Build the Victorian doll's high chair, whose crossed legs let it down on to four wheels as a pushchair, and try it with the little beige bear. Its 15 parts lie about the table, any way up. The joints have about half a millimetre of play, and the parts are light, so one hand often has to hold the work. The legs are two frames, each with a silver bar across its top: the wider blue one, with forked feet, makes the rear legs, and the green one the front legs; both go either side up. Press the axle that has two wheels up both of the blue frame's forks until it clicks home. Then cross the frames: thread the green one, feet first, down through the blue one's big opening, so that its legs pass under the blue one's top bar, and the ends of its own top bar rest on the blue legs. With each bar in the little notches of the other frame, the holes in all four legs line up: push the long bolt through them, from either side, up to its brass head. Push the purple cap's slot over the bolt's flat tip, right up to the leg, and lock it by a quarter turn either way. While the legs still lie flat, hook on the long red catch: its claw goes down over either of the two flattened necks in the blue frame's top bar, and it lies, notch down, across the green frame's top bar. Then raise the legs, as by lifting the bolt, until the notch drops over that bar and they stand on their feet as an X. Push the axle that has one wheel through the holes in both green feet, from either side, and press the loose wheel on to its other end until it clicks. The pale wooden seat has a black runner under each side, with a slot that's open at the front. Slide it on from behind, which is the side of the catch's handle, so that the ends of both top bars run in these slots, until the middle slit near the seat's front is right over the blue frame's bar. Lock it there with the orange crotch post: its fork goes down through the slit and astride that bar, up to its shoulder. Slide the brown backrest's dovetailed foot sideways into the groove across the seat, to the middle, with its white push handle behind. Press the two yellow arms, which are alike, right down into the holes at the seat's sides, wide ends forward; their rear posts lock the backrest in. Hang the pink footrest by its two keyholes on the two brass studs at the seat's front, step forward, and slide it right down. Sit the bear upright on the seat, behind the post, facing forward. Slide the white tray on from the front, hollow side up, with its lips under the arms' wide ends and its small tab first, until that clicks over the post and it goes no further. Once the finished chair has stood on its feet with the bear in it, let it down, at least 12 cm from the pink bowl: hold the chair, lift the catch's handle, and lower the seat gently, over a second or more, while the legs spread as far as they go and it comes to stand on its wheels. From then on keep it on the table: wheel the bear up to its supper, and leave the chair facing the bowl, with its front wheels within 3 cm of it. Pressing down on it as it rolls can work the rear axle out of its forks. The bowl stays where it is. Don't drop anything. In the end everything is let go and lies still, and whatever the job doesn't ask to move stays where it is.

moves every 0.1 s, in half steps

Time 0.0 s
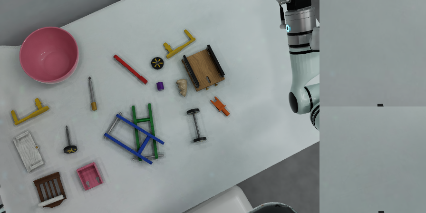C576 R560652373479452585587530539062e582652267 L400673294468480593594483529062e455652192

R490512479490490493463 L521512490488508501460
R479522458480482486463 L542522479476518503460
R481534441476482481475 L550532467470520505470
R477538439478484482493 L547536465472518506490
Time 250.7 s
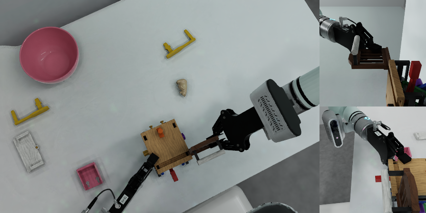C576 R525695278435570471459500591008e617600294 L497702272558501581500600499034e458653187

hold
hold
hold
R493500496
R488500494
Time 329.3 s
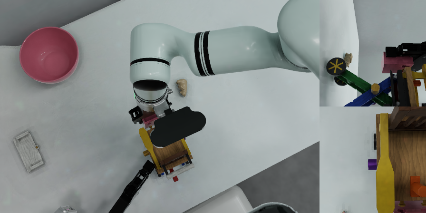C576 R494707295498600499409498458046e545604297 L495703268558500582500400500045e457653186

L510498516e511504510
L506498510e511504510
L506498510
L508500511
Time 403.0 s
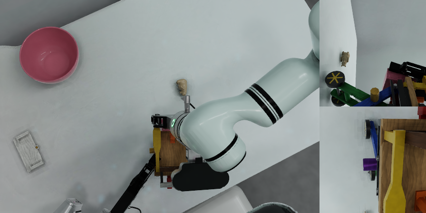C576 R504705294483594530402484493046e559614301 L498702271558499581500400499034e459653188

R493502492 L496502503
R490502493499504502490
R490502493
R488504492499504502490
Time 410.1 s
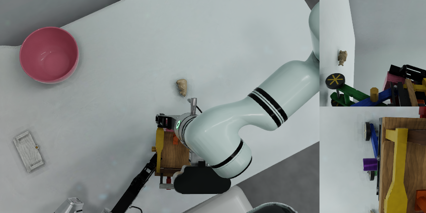C576 R507704293484594532401483499046e559615300 L498701271559498581499400498034e459653188

R496500494 L493510501
R496502494 L493508501
R497502496 L492508503
R497500496 L492510503
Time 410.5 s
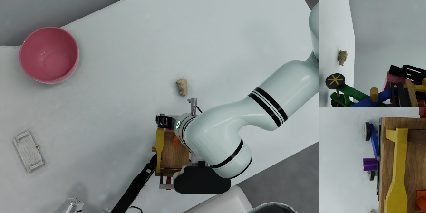C576 R507704293484594532401484499046e559615300 L498701271559498581499400498034e459653188

R496500494 L492510503
R498500495 L492508503
R497500496 L492508503
R496502494499500502490 L493510501
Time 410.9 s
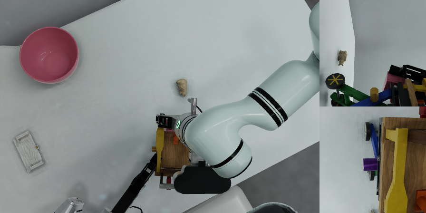C576 R507704293484594532401484499046e559615301 L498701271559498581499400498034e459653188

R496504494499502502490 L491510500
R495504493 L491508500
R494504495500502500490 L492508503
R494504495499504502490 L492508503
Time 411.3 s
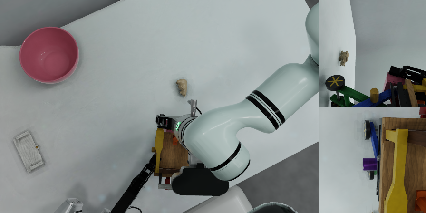C576 R507705293485593532401484501046e558616300 L498702271559499581500400499034e459653188

R495504493 L495504502
R496504495499502502490 L495504502
R495504493499504502490 L495504502
R495506493 L497504501
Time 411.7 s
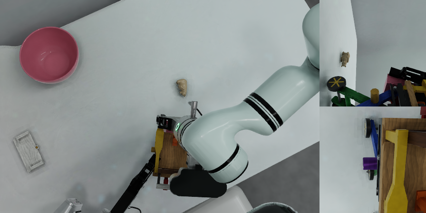C576 R507705293486593533401484504046e557616299 L497702271558499581500400499034e459653188

R492506494497502501490
R492504494497502501490
R492504494499504502490
R492506494
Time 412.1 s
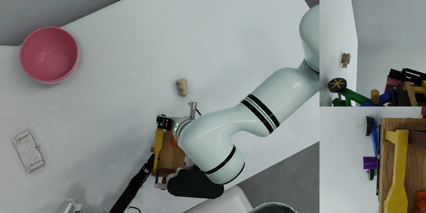C576 R507706293487593533401484507046e557617299 L497702271558500582500400500034e459653188

R490506493498502504490
R490508493496504503490
R489508490
R489508490498502504490
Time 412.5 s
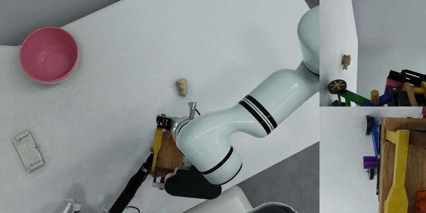C576 R507706293488594533402484510046e556618298 L496703272557500582500400500034e459653188

R490508488498502504490 L505500498
R488508483 L505500498
R489508478 L505500498
R488508476 L507500499
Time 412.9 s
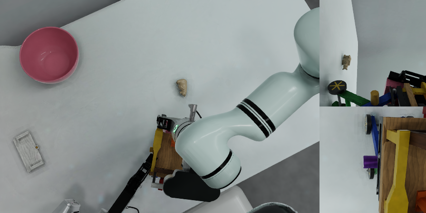C576 R508706292489593535402484511046e555618298 L496703271557500582500400500034e459653188

R487510473 L507500499
R487510473496498503490 L507500499
R485510472494496504490 L507500499
R484510474494496504490 L507500499
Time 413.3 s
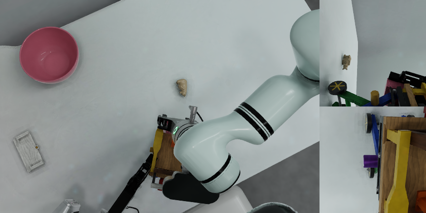C576 R508706292490593536402485512046e554619297 L496703271557500582500400500034e459653188

R484510474494496504490 L507500499
R484510474494496504490 L507500499
R484510474491496504490 L507500499
R484510474491496504490 L507500499
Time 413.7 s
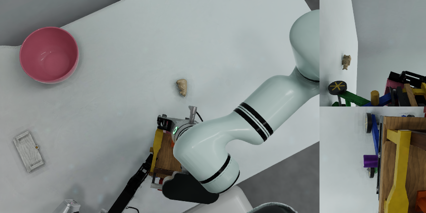C576 R508706292490593536402485512046e554619297 L496703271557500582500400500034e459653188

R484510474493496505490 L507500499
R484510474493496505490 L507500499
R484510474494496504490 L507500499
R484510474494496504490 L507500499
R484510474493496505490 L507500499
R484510474491496504490 L507500499
R484510474491496504490 L507500499
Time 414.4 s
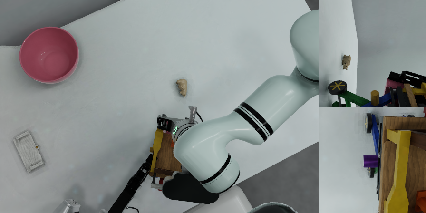C576 R508706292490593536402485512046e554619297 L496703271557500582500400500034e459653188

R489508478493496505490 L507500499
R491506482493496505490 L507500499
R493502487494496504490 L506500501
R496500491495496502490 L506500501
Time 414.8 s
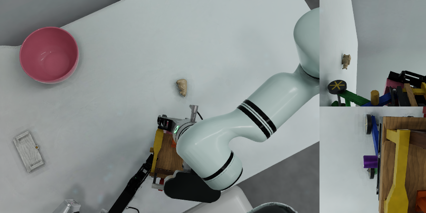C576 R508706292489593535402484512046e556618298 L496702271557500582500400500034e459653188

R499498497495496502490 L506500501
R497498496 L504500500
R496500495
R495500493
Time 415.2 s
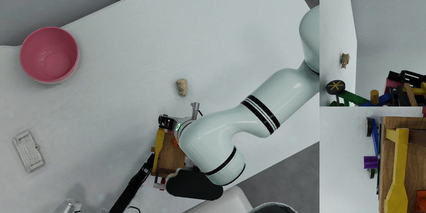C576 R508706292489594533402484511046e557618299 L497702271558499582500400499034e459653188

R494500495
R494500495
R494500495
R494500495
R494500495
R494500495
R494500495
R494500495
R494500495
R494500495
R494500495
R496502494499504502490
R501502494499510502490
R500506491497516501490
R496510489495522502490
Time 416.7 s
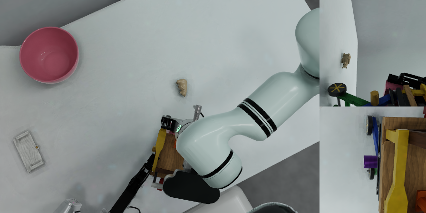C576 R510706292492594533403485518046e556619298 L497702271558500582500400500034e459653188

R490508493496514503490
R489504495 L505500498
R487504495 L508500497
R487504495 L505500498
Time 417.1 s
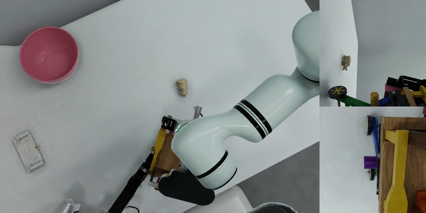C576 R510707291494594533404486524046e555620297 L496702272557500582500400500034e459653188

R487504495 L505498498
R487504495 L505500498
R487504495 L505500498
R487504495 L505500498
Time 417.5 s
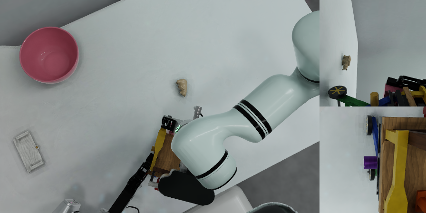C576 R510707291494594533404486524046e555620297 L496702272557500582500400500034e459653188

R487504495 L505500498
R487504495 L505500498
R487504495 L505500498
R487504495 L505500498
R487504495 L505500498
R487504495 L505500498
R493502496 L505500498
R497498496 L505500498
R498498499 L504500500
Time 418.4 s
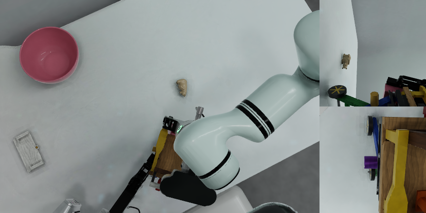C576 R511707291494594533404486524046e556620297 L497702271558500582500400499034e459653188

R496498500 L500500500
R490500502
R488500501
R488500501
R490500502
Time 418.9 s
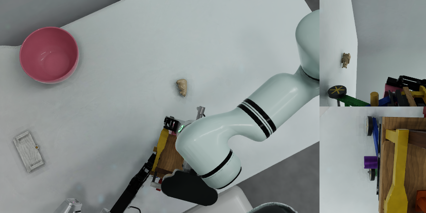C576 R511707291494594532404485524046e556619297 L497702271558500582500400500034e459653188

R491500500
R494498499
R496498500
R496500500
R496500500
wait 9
R500498509
R503496520
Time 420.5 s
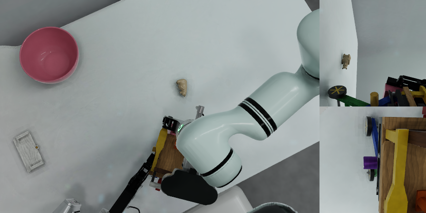C576 R511707291493594532404485524046e556619298 L496702271557500582500400500034e459653188

R506494528
R511492535
R515486546
R520482553505504498490
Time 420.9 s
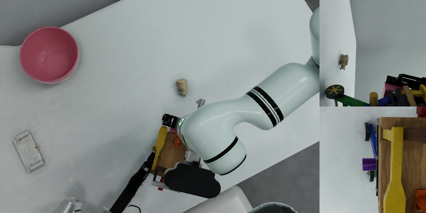C576 R510706292490596527404484522046e560617300 L497701272557498582499400498034e459653188

R521482556508506497490 L500504496
R522484558511506496490 L498508495
R524484559512506495490 L497510492
R525484562512508495490 L497512492
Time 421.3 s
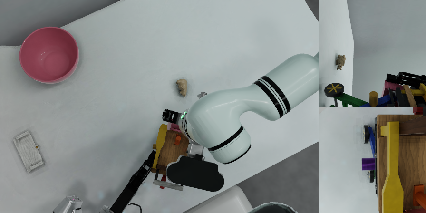C576 R510704293489596525404483521046e563615301 L497700273557497582499400497034e459653189

R525484565514508494490 L497512492
R526484567514508494490 L496514489
R528482568514508494490 L495516488
R529484566514510494490 L496516487
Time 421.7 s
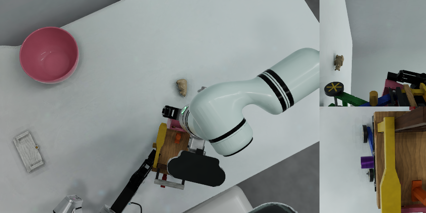C576 R510703295488596524404483521046e564614302 L497700273557497582499400497034e459653189

R531488563515510492490 L496518487
R519496530507504495463 L494508495
R510500507501500498483 L494500504
R512500508 L495500504
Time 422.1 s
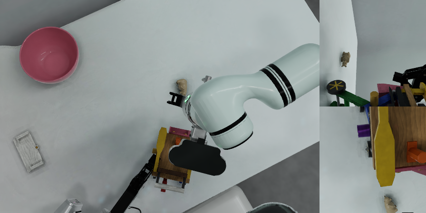C576 R513701303491595531404483523000e565613303 L497702271558499581500400500034e459653188

R500500500500500500500 L496500503
R500500500
hold
R504500505
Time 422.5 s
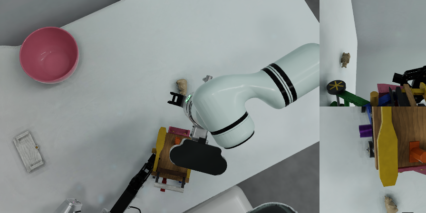C576 R513702302490595531404483523000e566613303 L497702271558499582500400499034e459653188

R503500504
R503500504
R503500504
R504500502 L495498497500494500490
R504500502 L488498496500490500490
L480500490498486499490
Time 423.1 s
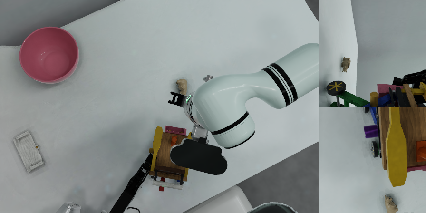C576 R513702303490595531404483523000e566613303 L495702271554500584500400500034e460653184

L477498488500484500490
L473498486501480498490
L471498485501476498490
L470498485499474497490
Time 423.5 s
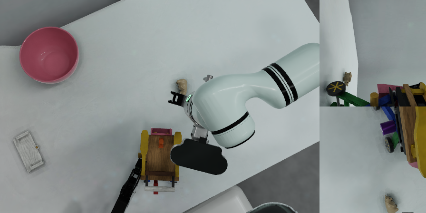C576 R513702303490595531404483523000e566613303 L489702269541500591500400500034e464653177

L470498485499474497490
L465498485500472500490
L467498485500472500490
L466498487501470498490
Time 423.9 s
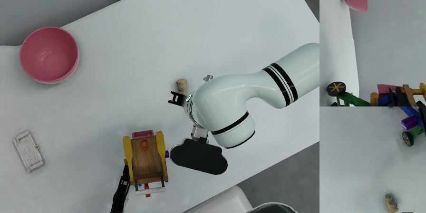C576 R513702303490595531404483523000e566613303 L482702266522500597501400500034e471652170

L466498487501470498490
L469498486501472498490
L471498487501474498490
L481498493501484498490
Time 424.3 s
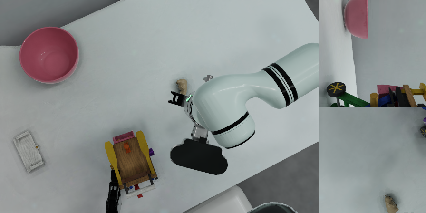C576 R513702303490595531404483523000e566613303 L476702264505500600501400500034e479652168

L485498495501484498490
L483498494501482498490
L486498493499484497490
L488498494501488498490
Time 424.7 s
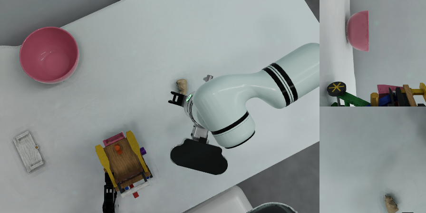C576 R513702303490595531404483523000e566613303 L472702262494500600501400500034e483651167

L487498495501488498490
L488498496501488498490
L490500497500488500490
L490500497501488498490
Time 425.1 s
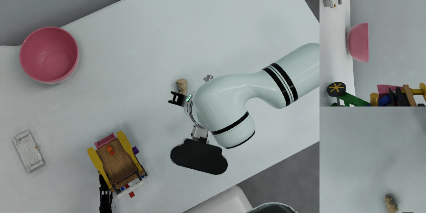C576 R513702303490595531404483523000e566613303 L470702261485500599501400500034e484651167

L495500497501494498490
hold
hold
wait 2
R501502521496492498534 L502498501500500500514
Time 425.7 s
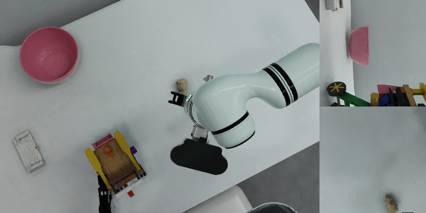C576 R513702303490595530404483521004e567613303 L469702261484500599500400500034e484651167

R503506542491484495534 L502498501500500500508
R504518558488482494526 L503500499500500500506
R503528555487480495507
R502536553486478497500 L496498491
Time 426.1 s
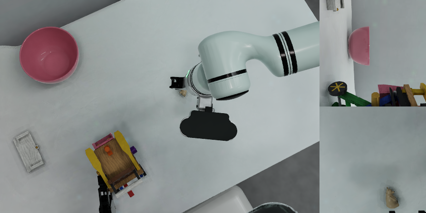C576 R514706313490597520401489505033e572610305 L469703261484500599500400500041e484651167

R501540552483478498500 L488498483
R501540547485480499500 L489500465
R498538539488484501500 L491502455
R498532526489488499500 L493502461e511498496
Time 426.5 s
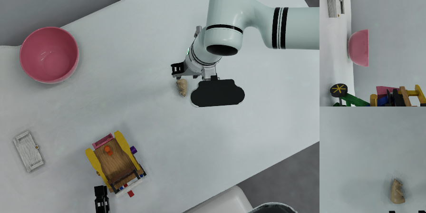C576 R515714322490599509401491489033e572612304 L467702254484500599500400500041e483650165

R496526521491492500500 L495502479e514498503
R495520515495492502500 L501500494
R494518512495494502500
R495516509495494502500
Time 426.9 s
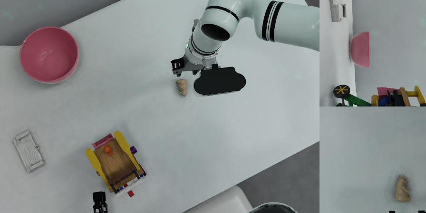C576 R515719325490599504402490483033e569615303 L467703252484500599501400500041e484650165

R495512509
R494510508497496501500
R494510508497494501500
R494510508497496501500
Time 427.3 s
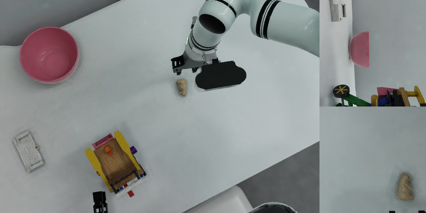C576 R515721327489599502403490480033e566617302 L467703253484500599500400500041e484650165

R494508504 Le507502508
R493502501 Le507502508
R494498499
R496498500
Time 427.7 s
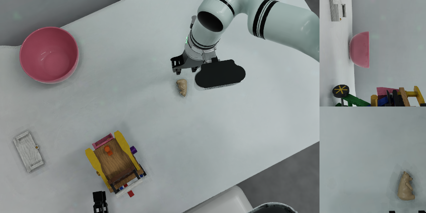C576 R515722327490599501403490480033e565618301 L467702253484500599500400500041e485650166

R496498500
R496498500
R496498500
hold
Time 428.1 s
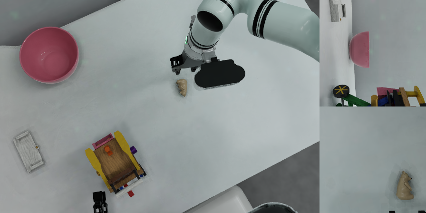C576 R515722328489599501403490480033e565618301 L467703253484500599500400500041e485650166

hold
hold
hold
R502500474497498501500
R506500449
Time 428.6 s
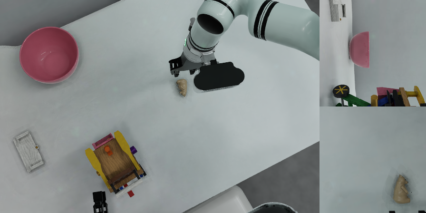C576 R514721324488599500403489480033e566618301 L467702253484500599500400500041e486650166

R510502463
R506520483
R502534492
R502534487
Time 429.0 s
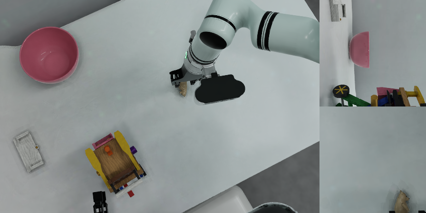C576 R514725320488599500403489479033e568620301 L467702253484500599500400500041e486650166

R503528495
R503524499
R501522498
R500518500
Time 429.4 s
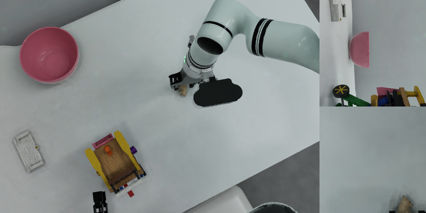C576 R514729319488599500403489479033e566622299 L467702253484500599500400500041e486650166

R502516501
R500516500
R499516497
R499512497
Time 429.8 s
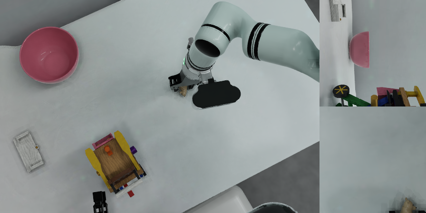C576 R514732319489599500403489479033e565624298 L467702253484500599500400500041e486650166

R500510500
R502506501
hold
R500500500499498502467
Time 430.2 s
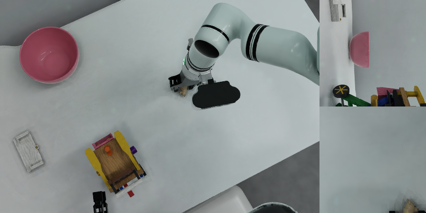C576 R514733319489599500403489478029e564624297 L467702253484500599500400500041e486650166

R500500500499498502467
R503500499500502500477
R502500501500502500477
R502500501500498500477
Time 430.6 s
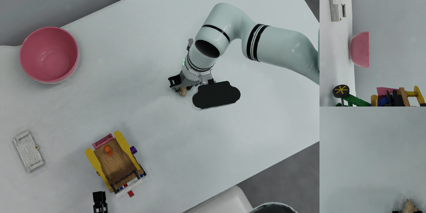C576 R514733319488599500403488479024e564624297 L467702253484500599500400500041e486650166

hold
hold
hold
hold
R500482500 L500494500496502516482
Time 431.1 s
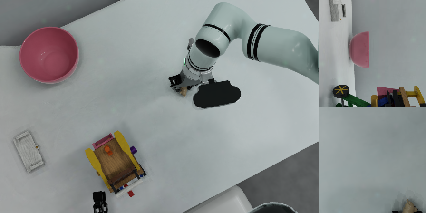C576 R514732319488599500403488479024e565624298 L467702253484500599503400500038e486650165

R500464500 L498488499493504532482
R494444495492504507490 L496486495491504536488
R486432488485506512490 L496488495490504533500
R488450492488506510490 L497492496493504523500
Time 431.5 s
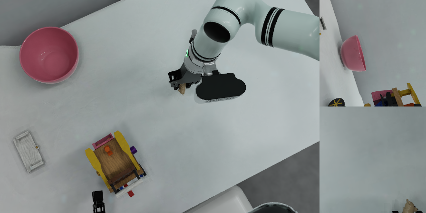C576 R512722318483598494403482483024e570619301 L466699253486501599525403505023e489647160

R486456484487508512490 L498492495494504521500
R477448470481510515490 L497490496492504525500
R475446474481510515490 L497488496493502523500
R473446473482508513490 L497490496493504523500e489486472
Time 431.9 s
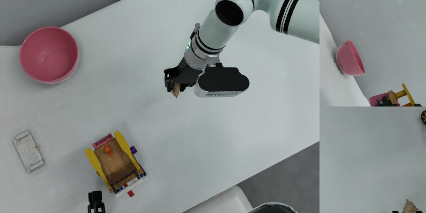C576 R508712312473595483405471492024e575617303 L466696253488504599542409508023e490644156

R472444468479508514490 L497490496494504526500e485486472
R471446469480508512490 L496490495494504524500
R471448469480508512490 L497490496494504524500
R466446465478508513490 L497490496494506526500
